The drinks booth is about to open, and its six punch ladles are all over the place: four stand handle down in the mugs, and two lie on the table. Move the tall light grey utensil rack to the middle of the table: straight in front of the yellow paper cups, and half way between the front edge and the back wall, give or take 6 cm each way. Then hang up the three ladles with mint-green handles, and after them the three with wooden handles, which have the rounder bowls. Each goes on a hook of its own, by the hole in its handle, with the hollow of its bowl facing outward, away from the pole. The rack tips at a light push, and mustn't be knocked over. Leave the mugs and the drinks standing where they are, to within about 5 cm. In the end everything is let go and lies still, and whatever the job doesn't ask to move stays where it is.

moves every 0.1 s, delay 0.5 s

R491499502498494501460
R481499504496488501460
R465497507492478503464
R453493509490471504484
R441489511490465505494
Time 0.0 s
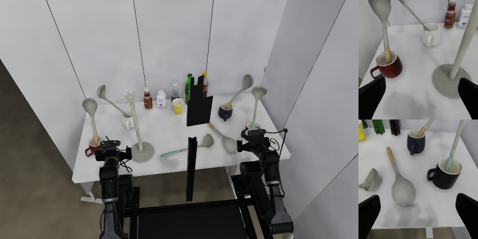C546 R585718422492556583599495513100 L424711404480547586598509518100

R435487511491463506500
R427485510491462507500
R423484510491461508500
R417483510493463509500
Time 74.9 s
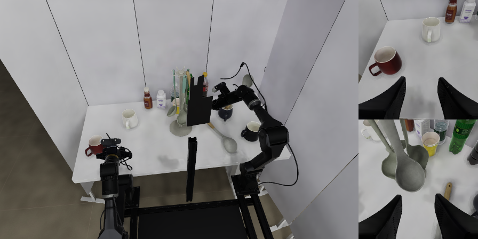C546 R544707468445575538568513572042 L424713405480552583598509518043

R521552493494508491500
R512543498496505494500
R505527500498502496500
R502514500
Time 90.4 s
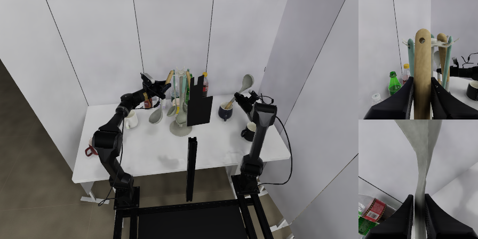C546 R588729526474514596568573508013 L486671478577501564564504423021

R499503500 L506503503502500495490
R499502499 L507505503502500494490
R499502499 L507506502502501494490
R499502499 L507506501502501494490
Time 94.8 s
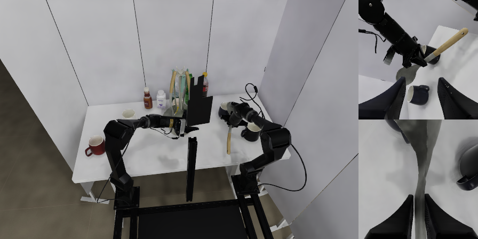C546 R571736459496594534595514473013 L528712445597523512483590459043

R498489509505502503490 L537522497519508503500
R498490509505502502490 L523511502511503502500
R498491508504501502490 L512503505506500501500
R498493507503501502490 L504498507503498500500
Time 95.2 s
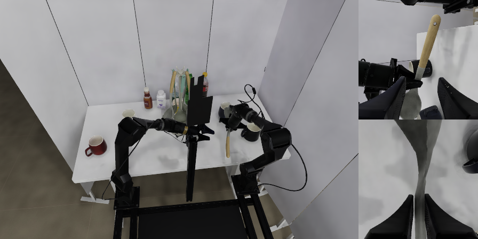C546 R569738455493596527595515474013 L545726437594535500465594501043

R498496505 L502496507
R500498503 L502496507
L502497507
L501497505
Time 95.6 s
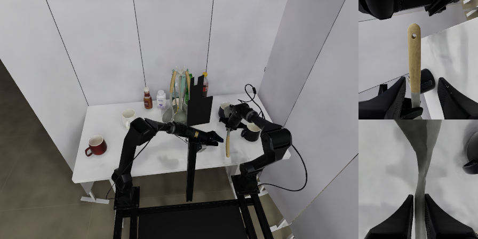C546 R568737455492596529595516474013 L555735434591540496462589523043

L501498503
L500499502
hold
hold
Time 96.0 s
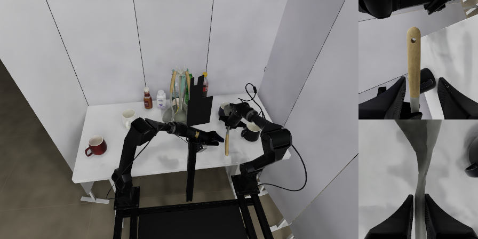C546 R568735457491595531595518473013 L556734435591540497461589524043

hold
L507499498498502499500
L515499496497504498500
L522501493497505497500
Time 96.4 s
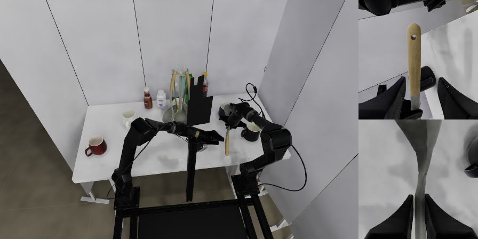C546 R568735457491595531595518473013 L556734436591541498461589525043

L524503488496507497500
L522505487497506498500
L519505489498504499500
L511503492499503500460
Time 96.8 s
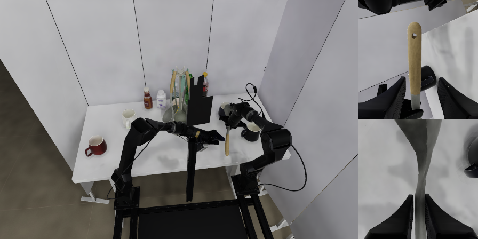C546 R568735457491595531595518473013 L557734436592540498462589524043

L506502494499502500460
L502501497499501500472
L501501497499501500480
L500501497499501500480
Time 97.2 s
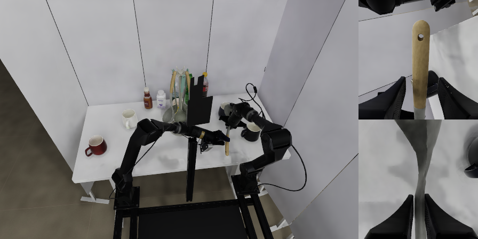C546 R568735457491595531595518473013 L565735435593538494465591524043

L500501497499501500480
L500501497
L500501497
L500501497
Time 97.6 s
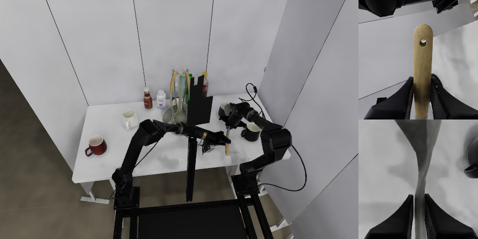C546 R568735457491595531595518473013 L567736434593537493465591524021

L500500497
L500500497
L500500497
L500500498
L500501498
L500500498
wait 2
R499500500501500500532
R499500501501500500532
R500500500501500500524
R501501498499500499505 L500497503
R501501498 L499496504
R501502498 L499496504
R501502498 L499497504
R501501498 L499497504
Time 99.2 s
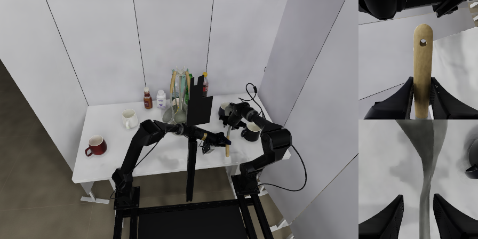C546 R568735457490594532595519473041 L567737433592537491465591521021

R501501498 L499497504
R502488494 L499497504
R503475490 L499497503
R507462478504497500500 L500498503
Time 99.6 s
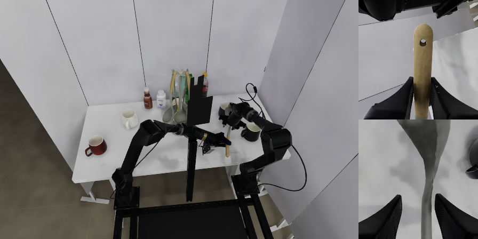C546 R568735457490594532594519473043 L567737433592538490465591522021

R511457468507494500500
R517468453515487497500 L493490504506497501490
R521480445521482494500 L487480506512496502490
R523493442526481490500 L476461510523492503490
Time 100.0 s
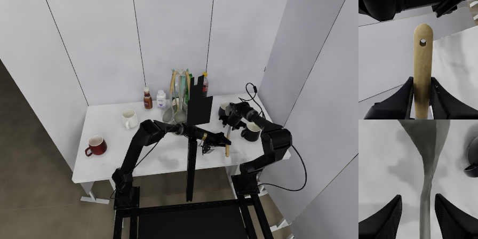C546 R568734456491595531595518473043 L567736433592537491466591523021

R522500445528482488500 L468449512530490504490
R519502453528486485500 L460439513535487504490
R518503460527489483500 L456433514537485504490
R512503470522492485500 L453432515536482502490
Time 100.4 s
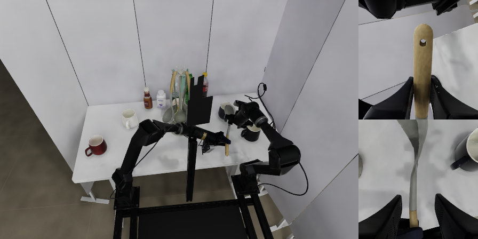C546 R573721446489590542597520483043 L566734434592538494465590525021

R506503478517494488500 L451431516533479501490
R505503488509497493500 L448432517526475497490
R503504495504498495500 L445433517519472493490
R501504500 L445438517508470486490
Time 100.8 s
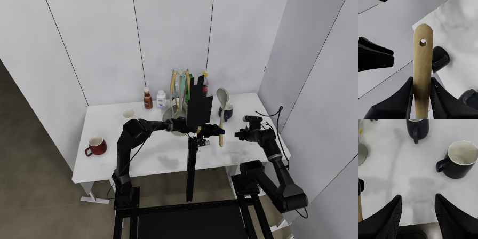C546 R582719429489572569599510505043 L555716438590540518457577547021

R500504501 L446443517499469480490
R500503501 L454455515490472475490
R500503501 L460465513484475473490
R500502501 L468476511480480470490
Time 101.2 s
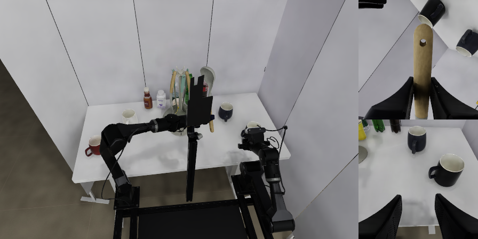C546 R585718423492558581599497512043 L538691442582528550444559559021

L473480509478482469490
L477482508477485467490
L479484507477486467490
L481487506477487466490
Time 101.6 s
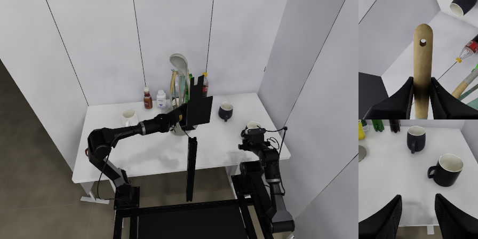C546 R585719423492558581599497512043 L521673447566512574442571540021

L483489506477487466490
L484490505477488466490
L485490505478488466490
L486491504478488466490
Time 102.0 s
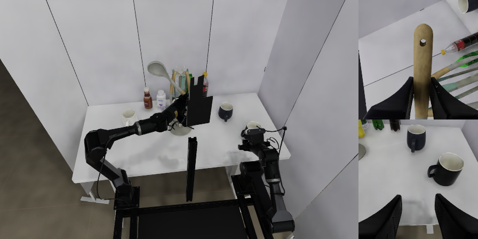C546 R585720423492559580599496513043 L511668450553511584466593510021

L486492505478487466490
L486493505478487465490
L486494506478487465490
L486495506479487465490
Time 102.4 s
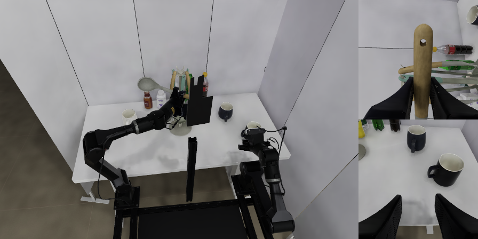C546 R585719423492559581599496513043 L504666452544514588504598483021

L487495506479487465490
L487495506480486465490
L488495507480486465490
L489497508480486466490
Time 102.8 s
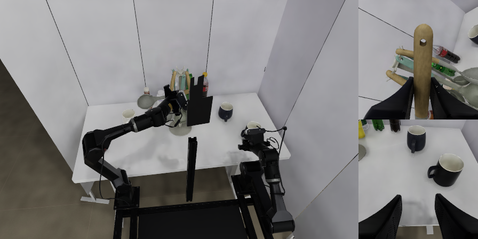C546 R585719423492559581599496513043 L499665453537520591543583464021

L490498509481486466490
L495500511484488472490
L499503514488489477490
L506506520493494487490
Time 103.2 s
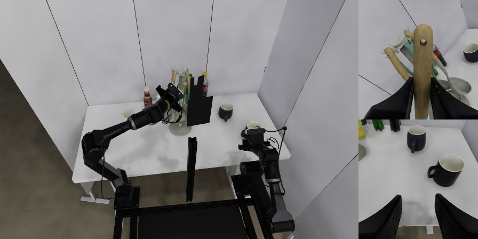C546 R585719423492559581599496513043 L494666454533527591576550458021

L512510524497497494490
L513507518
L512502511
L509498505
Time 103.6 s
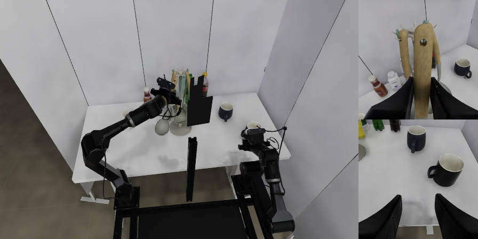C546 R585719423492559581599496513043 L490666455530533590593512465021

L508497504
L508497504
L508498504
L506498503
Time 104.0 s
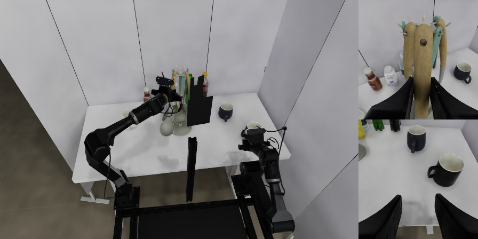C546 R585719423492559581599496513043 L490670461527536589595503470021

L503498502
L501498501
hold
hold
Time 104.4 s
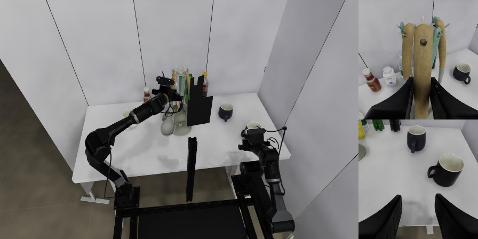C546 R585719423492559581599496513043 L491670461528536589595503469021

hold
hold
hold
L499503505
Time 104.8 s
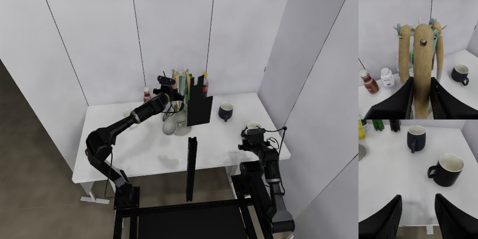C546 R585719423492559581599496513043 L493669462529535589595502469021

L498505510
L499507513
L502509512
L504510510
L504509509
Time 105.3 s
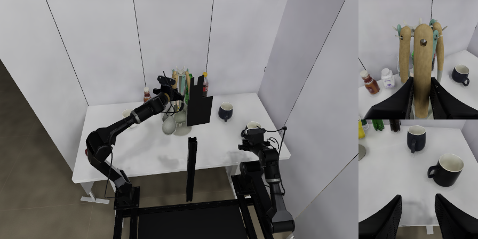C546 R585719423492559581599496513043 L492669462528534590595502469021

L504508508
L505507508
L505506508
L505505507
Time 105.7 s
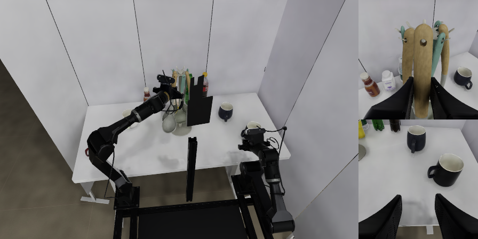C546 R585719423492559581599496513043 L492670466528533590595502470021

L504505507
L504504506500500499490
L503504507502500498490
L503504507504500498490
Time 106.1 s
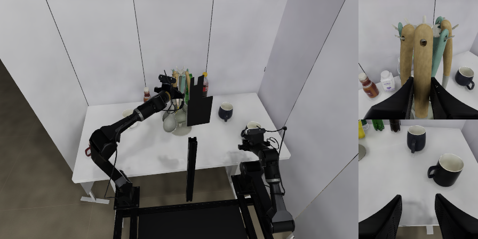C546 R585719423492559581599496513043 L493673470528534590595502469021

L503505507505500498490
L503507507505500499490
L502506505
L501506502
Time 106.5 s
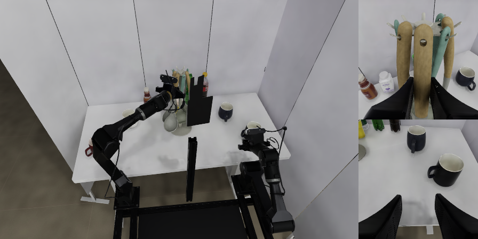C546 R585719423492558581599496513043 L494674472528534590595502469021

L500505500
L500505500
L500505499
L500505499
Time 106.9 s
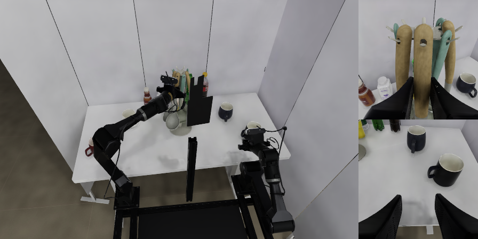C546 R585719423492558581599496513043 L495674475529528592595502470021

L499505500
L499504500
hold
hold
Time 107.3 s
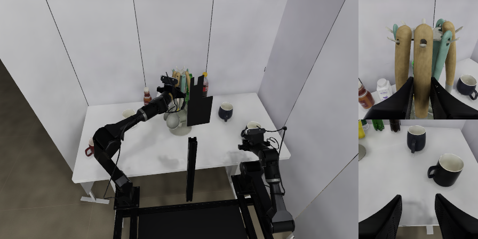C546 R585719423492558581599496513043 L495674475529526592595502470021

hold
L499501500499500500514
L499501500499500500514
L500501500499500500512
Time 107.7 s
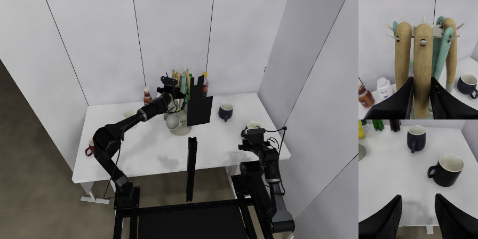C546 R585719423492558581599496513043 L495675475529527592595502470021

hold
hold
hold
hold
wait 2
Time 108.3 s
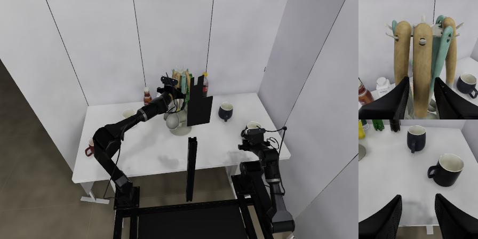C546 R585719423492558581599496513043 L495676475529527592595502469033

L495496490
L491493480
L483492467500500500517
L479491458499500500517
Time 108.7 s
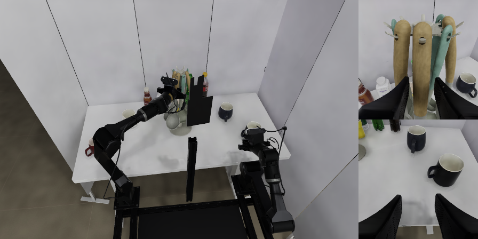C546 R585719423492558581599496513043 L495676475529528591595502469034

L467504455494500500508
L456516454489500500500
L452525459487500501520
L454528463487501501520
L463525472489500501511
L470521478491500500500
